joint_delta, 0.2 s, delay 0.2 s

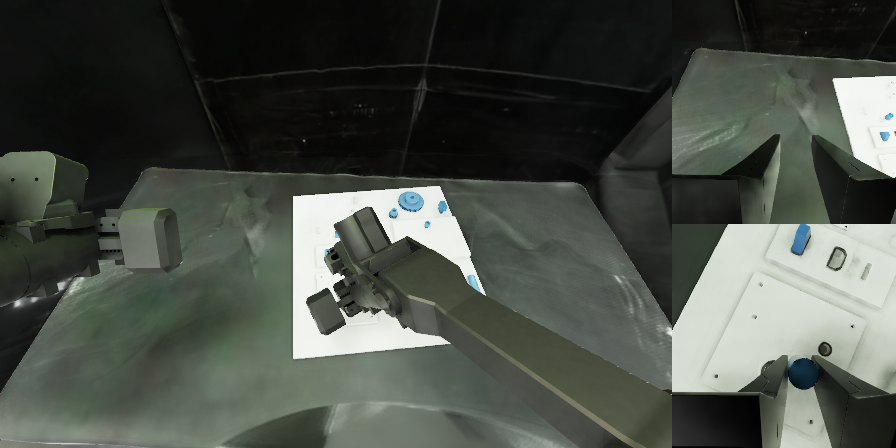R joints 31 105 71 -31 0 0, 364 -28 57, 36 22 -91, 52 -85 0, 14. L joints 1 70 73 -45 1 -1, 352 253 267, 75 0 -67, 2 -100 2, 21. Camera 153 -3 551, 59 2 -81, 2 -100 -1

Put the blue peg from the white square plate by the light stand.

R526483476507498497496 L500500500500500500501
